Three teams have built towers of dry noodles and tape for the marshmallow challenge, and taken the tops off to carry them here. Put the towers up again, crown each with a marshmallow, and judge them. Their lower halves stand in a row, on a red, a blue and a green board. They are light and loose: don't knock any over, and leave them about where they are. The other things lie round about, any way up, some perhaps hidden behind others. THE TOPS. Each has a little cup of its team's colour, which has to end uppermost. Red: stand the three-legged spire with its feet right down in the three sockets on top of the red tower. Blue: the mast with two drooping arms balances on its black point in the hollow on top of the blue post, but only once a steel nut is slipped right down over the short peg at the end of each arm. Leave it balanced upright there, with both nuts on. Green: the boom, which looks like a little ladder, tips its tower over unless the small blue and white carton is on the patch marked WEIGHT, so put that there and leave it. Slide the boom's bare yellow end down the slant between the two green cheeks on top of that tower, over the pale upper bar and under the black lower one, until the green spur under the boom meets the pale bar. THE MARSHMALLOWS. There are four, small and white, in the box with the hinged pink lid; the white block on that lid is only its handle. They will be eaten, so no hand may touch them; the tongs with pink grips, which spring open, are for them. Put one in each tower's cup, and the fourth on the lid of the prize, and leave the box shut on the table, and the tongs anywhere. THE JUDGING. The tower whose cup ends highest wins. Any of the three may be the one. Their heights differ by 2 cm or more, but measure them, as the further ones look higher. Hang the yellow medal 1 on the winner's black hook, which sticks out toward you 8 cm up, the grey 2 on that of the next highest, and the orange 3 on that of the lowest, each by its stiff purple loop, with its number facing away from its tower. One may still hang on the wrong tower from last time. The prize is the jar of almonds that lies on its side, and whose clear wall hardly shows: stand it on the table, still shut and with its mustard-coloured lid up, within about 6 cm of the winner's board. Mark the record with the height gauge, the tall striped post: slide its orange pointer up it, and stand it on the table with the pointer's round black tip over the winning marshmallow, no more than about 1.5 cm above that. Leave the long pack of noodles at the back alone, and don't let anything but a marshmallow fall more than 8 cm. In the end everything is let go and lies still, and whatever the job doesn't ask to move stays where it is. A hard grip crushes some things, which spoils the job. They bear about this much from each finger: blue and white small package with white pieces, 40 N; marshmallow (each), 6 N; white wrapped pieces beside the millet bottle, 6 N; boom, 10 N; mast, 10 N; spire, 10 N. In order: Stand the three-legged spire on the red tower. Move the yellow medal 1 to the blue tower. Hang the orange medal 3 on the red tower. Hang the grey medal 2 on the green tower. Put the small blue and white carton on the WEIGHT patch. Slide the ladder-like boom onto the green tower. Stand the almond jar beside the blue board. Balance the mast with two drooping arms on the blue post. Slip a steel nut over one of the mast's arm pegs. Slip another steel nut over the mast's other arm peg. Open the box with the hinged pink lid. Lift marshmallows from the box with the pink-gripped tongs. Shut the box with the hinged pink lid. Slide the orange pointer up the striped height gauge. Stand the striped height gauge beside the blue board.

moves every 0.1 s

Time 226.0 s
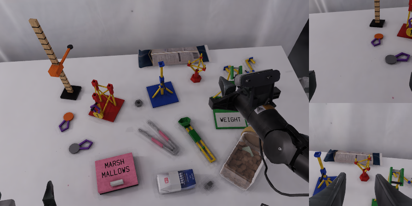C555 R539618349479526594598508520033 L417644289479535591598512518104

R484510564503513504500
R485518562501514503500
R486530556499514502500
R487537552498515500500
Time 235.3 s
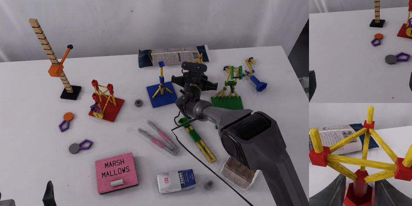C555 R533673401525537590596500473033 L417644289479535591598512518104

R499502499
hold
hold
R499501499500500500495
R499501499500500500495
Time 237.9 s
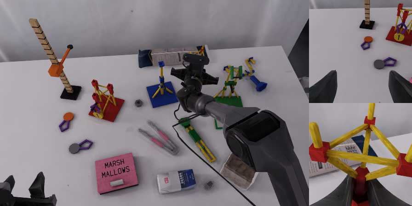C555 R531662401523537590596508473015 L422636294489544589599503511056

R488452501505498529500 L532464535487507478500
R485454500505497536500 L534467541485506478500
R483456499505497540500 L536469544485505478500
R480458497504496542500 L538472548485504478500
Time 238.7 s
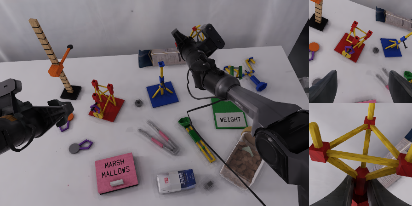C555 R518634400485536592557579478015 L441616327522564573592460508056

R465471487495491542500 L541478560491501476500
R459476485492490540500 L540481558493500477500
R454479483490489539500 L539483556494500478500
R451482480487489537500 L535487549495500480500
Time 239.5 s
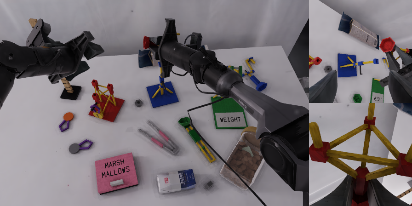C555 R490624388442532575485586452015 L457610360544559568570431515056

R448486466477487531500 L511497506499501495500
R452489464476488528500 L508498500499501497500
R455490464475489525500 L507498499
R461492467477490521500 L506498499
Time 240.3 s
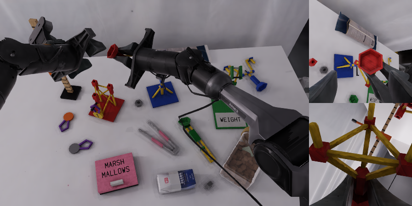C555 R468618369418528549465542416015 L458609361545558568569429515056

R492499492496497502500 L506499499
R496500495 L506499499
R497500496 L506499499
R497501497 L506499499
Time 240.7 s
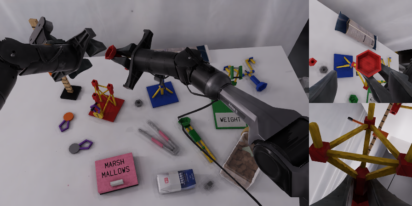C555 R467618368417529548465540415015 L459609361545558568569429515056

R497500497 L505499500
R498500497 L504499500
R498500497 L502499500
R498500497
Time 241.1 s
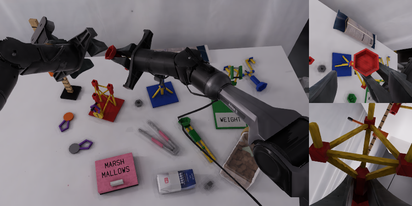C555 R467618368417529548465540415015 L460609361546558568568428515056

R498500497
R497500497
R498500497
R498500497
R498500497
R498500497
R498500497
R498500497 L504503505500501500500
R498500497 L508506510500502500500
R498500497 L510508513
R498500497 L509509512
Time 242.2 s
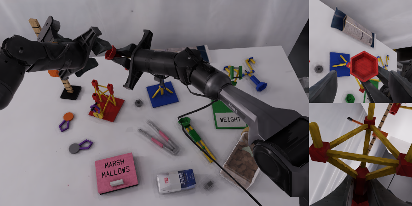C555 R467618368417529548465540415015 L462611364548558566568428515056

R498500498 L506506510501501501500
R498500498 L504503510
R498500498 L503502510503500501500
R498500498 L503502509503500501500
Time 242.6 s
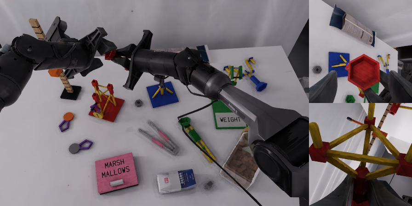C555 R467618368417529547466540415015 L464614366549559565568428514056

R498500498 L501501508503500501500
R499500498 L501501508503499501500
L502501508503499501500
L501500507503499501500
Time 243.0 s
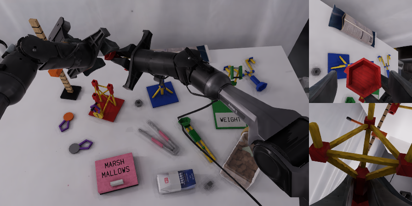C555 R467618368417529547466540415015 L465615367549559565568428514056

L500499506
L498498504
L498497504
L498498503
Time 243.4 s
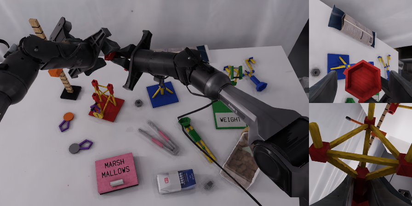C555 R467618368416529547466540415015 L466615368549559565568428514056

L498498503
L498498503
L498498503
L498498503
L498498502
L499499501
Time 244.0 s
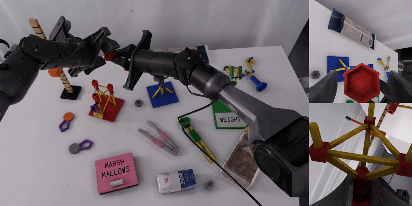C555 R467618367416529547466540415015 L465615368548558566568428513056

hold
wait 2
L498500499
L497500499500499500500
L497500499
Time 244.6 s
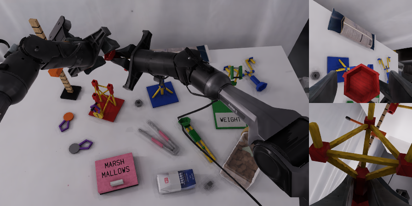C555 R467618367416529547466540415015 L465615369548557566569428513056

L497500499
L498500498
L498500498
L498499499
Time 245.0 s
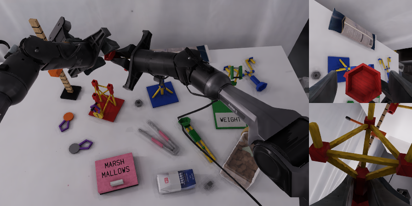C555 R467618367416529547466540415015 L465615368548558566569428513056

L498498499
L498498499
L498498499
L498498499
L498499499
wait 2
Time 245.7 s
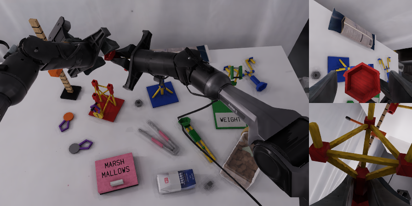C555 R467618367416529547466540415015 L465615368548558567569428513056

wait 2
L500500500500499499495
L500499500500499499495
L500499500500499499495
L500499500500500499495
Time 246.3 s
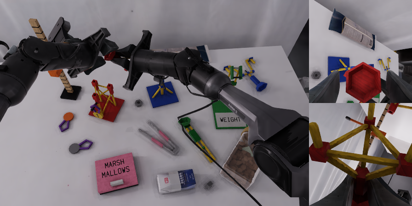C555 R467618367416529547466540415015 L465615368547557567568428513049

L500500501500500500495
L500500500500500500495
L500500500500500500495
L500500501500500500495
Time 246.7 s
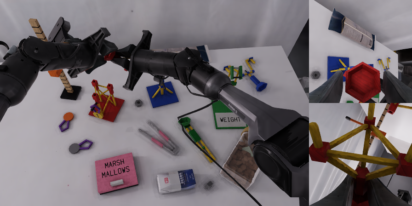C555 R467618367416529547466540415015 L465615368547557567568428513042

L500500500500500500495
L500500500500500500495
L500500500500500500495
hold
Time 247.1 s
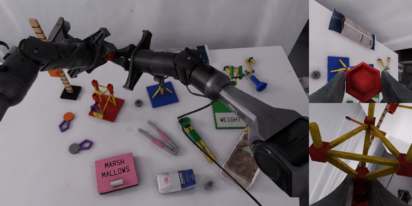C555 R467618367416529547466540415015 L465615368547557567568428513037

hold
hold
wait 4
R500500500500500500516
R500500500500500500516
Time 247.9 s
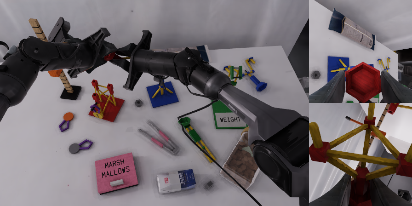C555 R467618367416529547466540415021 L465615368547557567568428513037

R500500501500500500509
hold
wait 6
R507497496 L499501500501504505500
R515496491 L497502500503507511500
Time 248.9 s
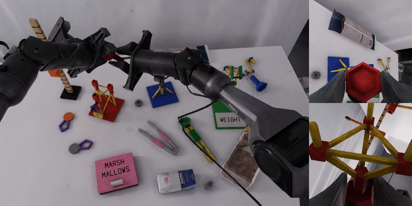C555 R467618366416529546467540415030 L465615368547557567569429512037

R524494485 L494504500505512519500
R531492483500500500500 L490508500506515525500
R531495482508499492500 L482513501506517530500
R529499480515498484500 L475515502505518533500
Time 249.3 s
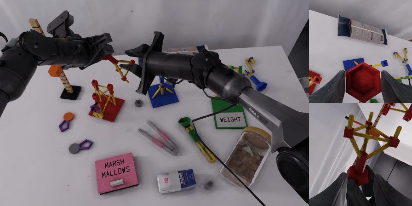C555 R476616361417531546470545416030 L461615368542564564586449496037

R524505478522495475500 L471513503505518535500
R523509479525494470500 L469510504506518535500
R523512482528493467500 L475505503506517533500
R522512484528493467500 L481503502506516530500
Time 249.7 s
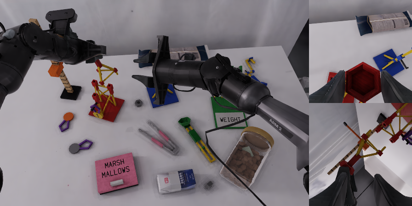C555 R483617354423541548495572430030 L453616369529573562595483476037

R522512486529493467500 L487509502504512522500
R523510488530493467500 L492516501502509516500
R523509490531493467500 L497521501500506509500
R523508492531493467500 L500524501499503505500
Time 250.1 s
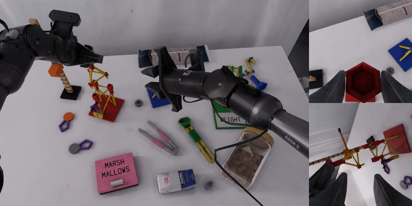C555 R490620349433549556528586458030 L450619369523575562594498467037

R522507495531493468500 L500518502499502503500
R521507496532493468500 L501511502
R519507498533493469500 L501506501
R517507499534492470500 L501505501
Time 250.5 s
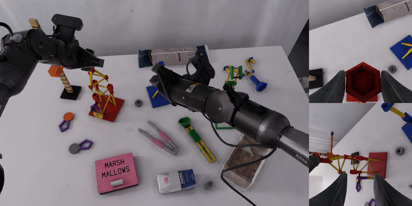C555 R496623347443548567558581491030 L450622369523576561594499466037

R515507501535492472500 L501505501
R514507501535491473500 L501505501
R513507500535490475500 L501505501
R513508498535488476500 L501505501
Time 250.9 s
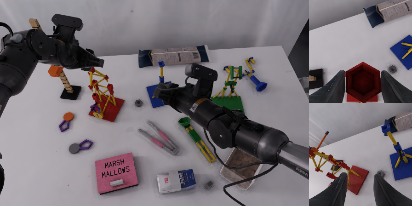C555 R501628347448537577578558525030 L450622369523576561594500466037

R512509493535485477500 L502505501
R512511489534483478500 L501504500
R509515481531482480500 L500502500
R507518475528480482500
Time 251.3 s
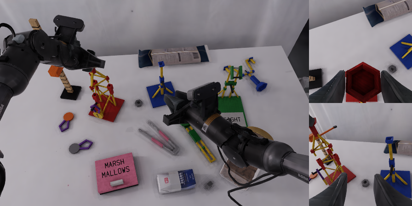C555 R505632343440523577579526555030 L450623370523576561594499465037

R504517470523481486500
R503516468519481489500
R501512471514484493500
R501510474511487495500
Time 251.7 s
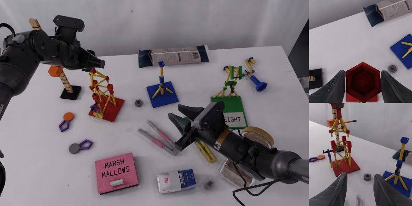C555 R506636334428516567569505573030 L450623370523576561594500465037

R501506483507492498500
R501503491504496500500
R501501496
R502501498
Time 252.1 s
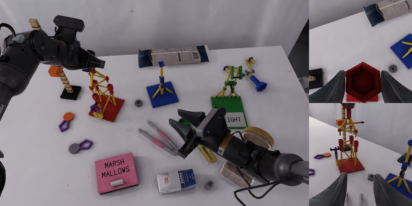C555 R506637331425514564565501576030 L450623370523576561594500465037

R502502498
R502502498
R501502498
R501502498
R501502498
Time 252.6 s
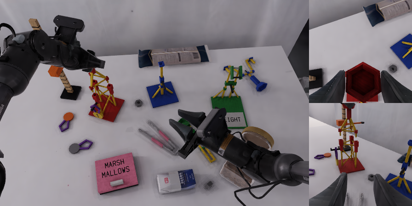C555 R507637331424514564565501576030 L450623370523576561594500465037

R501502499
R501502499
R501502499
R501501499
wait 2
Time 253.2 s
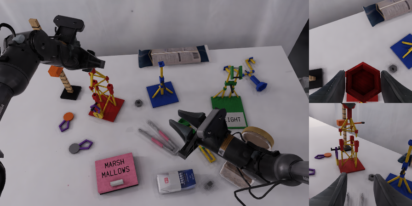C555 R507637331424513564565501576030 L450623370523576561594500465037

hold
L501502500
L501505500
L500506500
L500508500
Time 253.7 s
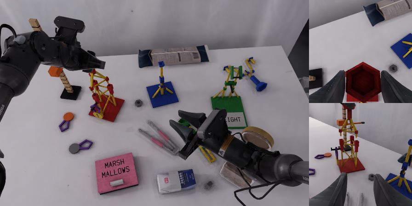C555 R507637331424513564565501576030 L450624370522576561594500465037

L500507500
L500507500
L501505500
L501503500
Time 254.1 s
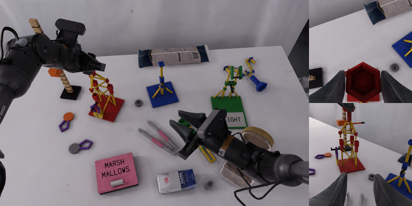C555 R507637331424513564565501576030 L450625370522576561594501465037

L501502500
L501502500
L502502500
L502502500
L501502500
L501502500
L501502500
L501502500
L501502500
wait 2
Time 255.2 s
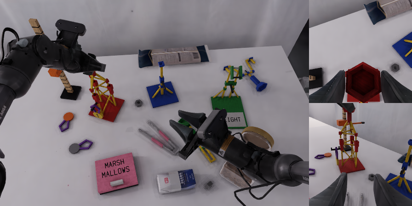C555 R507637331424513564565501576030 L450626370522576561594501465037

hold
hold
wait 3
L501500500500500499500
L502500500
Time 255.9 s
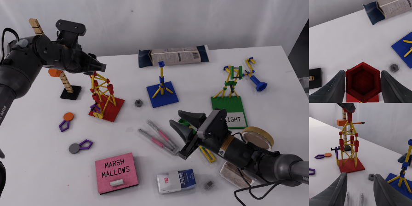C555 R507637331424513564565501576030 L450626370523576561594500465037

hold
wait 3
L500503500
L500506500
L500505500
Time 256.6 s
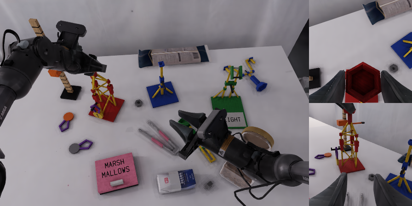C555 R507637331424513564565501576030 L450627370523576561594499465037

L500505500
L500506500
L500506500
L499506500
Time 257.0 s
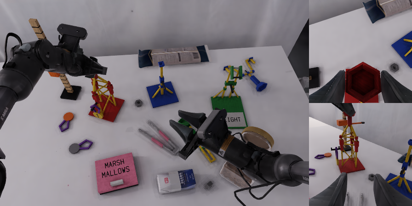C555 R507637331424513564565501576030 L450629370523576561594499465037

L500503501
L500502501
hold
hold
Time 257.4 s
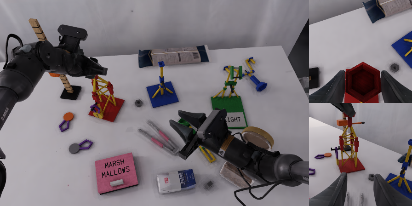C555 R507637331424513564565501576030 L450629370523576561594499465037

L500501500500500500522
L500501500500500500522
L499500500500500500513
hold
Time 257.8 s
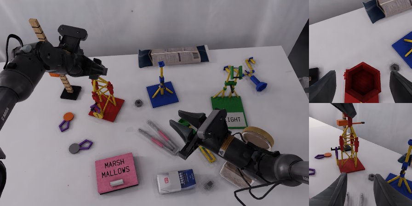C555 R507637331424513564565501576030 L450629370523576561594499465058

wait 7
L496492493
L493484486
L487482477499497502500
L481482470498495505500
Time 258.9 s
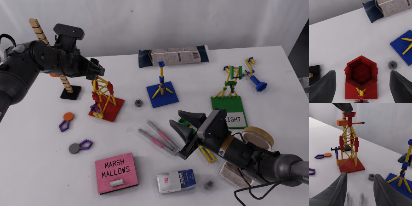C555 R507637331424513564565501576030 L449625366523576561594500466058

L470502468499490511500
L461520467500486517500
L459533470505484517500
L463534475510485515500
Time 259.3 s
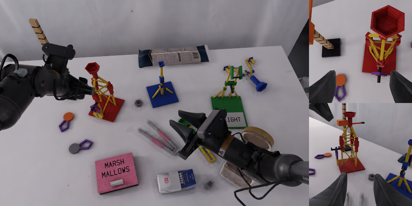C555 R507637331424513564565501576030 L437633354501579562597515480058

L474534482515490507500
L483534487518496500500
L500536492514505493500
L513538494509513488500
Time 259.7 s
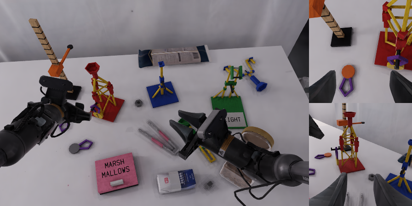C555 R507637331424513564565501576030 L433647348497569572597519486058

L516533497505514488500
L516528495499512489500
L519532490494515489500
L519534493492514491500
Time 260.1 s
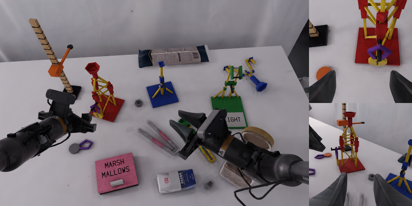C555 R507637331424513564565501576030 L438657347516568572596507472058

L519536498492512493500
L514528505495506496500
L510518510499503498500
L505507510
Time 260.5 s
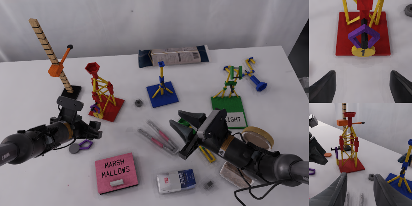C555 R507637331424513564565501576030 L442667347524572565594500465058

L504500508
L504498505
L503497503
L503498503
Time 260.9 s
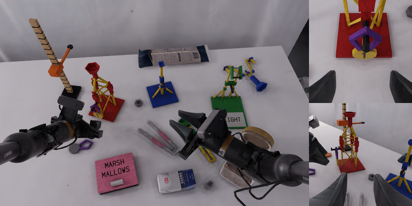C555 R507637331424513564565501576030 L442668348524571566594500465058

L503498503
L503498502
L503497503
L503497503
L503497502
L503498502
L503498502
L503497502
L507501508501501499492
L510503513501501499492
L511507516
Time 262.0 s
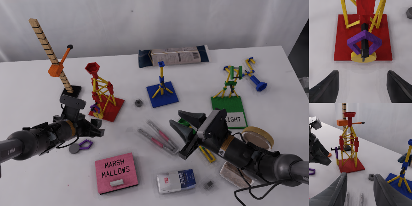C555 R507637331424513564565501576030 L443669350525571566594500465051

L510508516
L507506512
L506504510
L506503509
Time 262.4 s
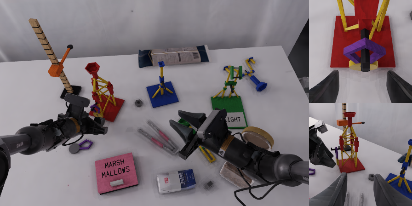C555 R507637331424513564565501576030 L444672353525571566594500465051

L506503509
L506503509
L506503509
L505501507
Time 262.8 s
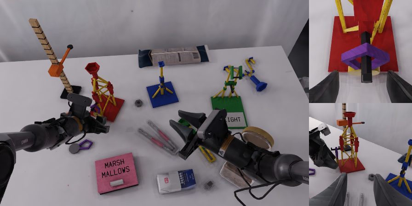C555 R507637331424513564565501576030 L445674355525571566594500465051

L503500504
L501500501
hold
hold
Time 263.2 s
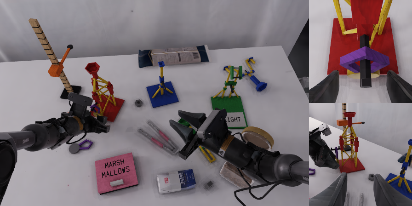C555 R507637331424513564565501576030 L445674356525571566594500465051

hold
hold
L501501500500500500495
L501501500500500500495
